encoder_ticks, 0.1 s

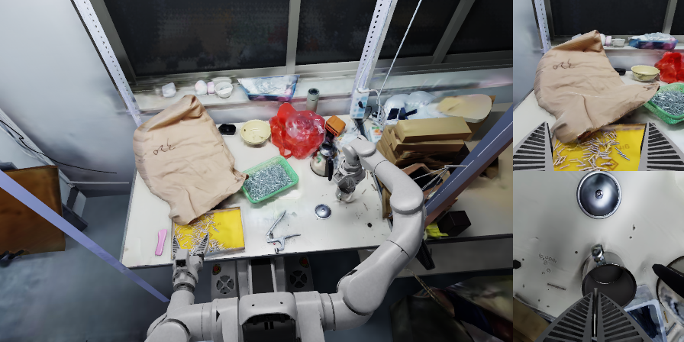R joints 21 -53 -128 -72 -1 10 66, 597 -436 127, 11 -19 -98, 87 50 0, 3. L joints 168 44 -22 -162 -40 7 36, 361 269 221, 93 2 -37, 2 -100 -1, 119. Camera -136 13 1378, 56 -1 -83, -7 -100 -3
2286,1446,596,1226,2042,2163,2796,3,3958,2548,1798,200,1596,2123,2462,119

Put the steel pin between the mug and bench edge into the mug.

2280,1460,599,1252,2033,2198,2783,1,3958,2548,1798,200,1596,2123,2462,119
